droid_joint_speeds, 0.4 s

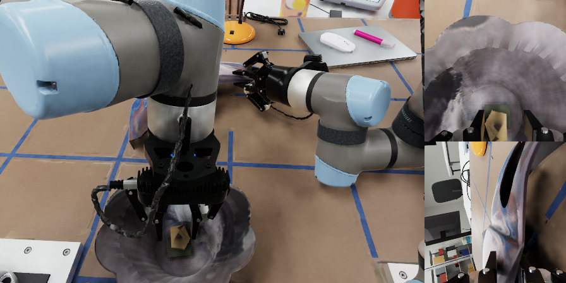R joints 99 -45 134 -245 -57 84, 507 -14 87, 67 66 -34, -33 -15 -93, 22. L joints -127 -82 -135 -70 84 133, 119 78 81, -31 8 -95, -16 98 14, 43. Camera -68 11 481, 68 5 -73, 6 -100 -1

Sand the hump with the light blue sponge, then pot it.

[0.00, 0.00, 0.01, 0.01, 0.00, -0.01, 1.00, 0.49, 0.02, 0.26, -0.31, -0.07, -0.17, 0.52]
